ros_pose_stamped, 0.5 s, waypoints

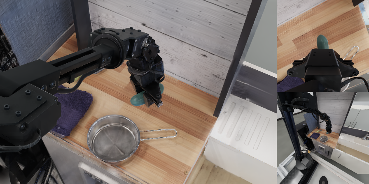R 361 -9 63, 10 -7 -99, -44 -90 1, 24. Camera 31 -189 612, 49 29 -82, 51 -86 0
pose: {position: {x: 0.3608, y: -0.0092, z: 0.0629}, orientation: {x: 0.973, y: -0.225, z: 0.058, w: 0.021}}
gripper: {position: 0.0236}

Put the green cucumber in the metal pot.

pose: {position: {x: 0.2815, y: 0.0030, z: 0.0732}, orientation: {x: 0.973, y: -0.218, z: 0.071, w: 0.012}}
gripper: {position: 0.0000}
